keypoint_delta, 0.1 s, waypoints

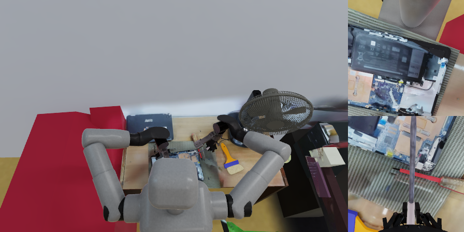R 215 1229 544, -17 98 -8, -47 -1 88, 14. L -72 1181 462, 0 100 0, -92 0 -38, 22. Camera 1293, -1 84 54, 100 1 0

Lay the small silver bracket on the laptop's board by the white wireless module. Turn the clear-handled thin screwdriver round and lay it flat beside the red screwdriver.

R492512511507500505509500475 L496497500505501501496501497
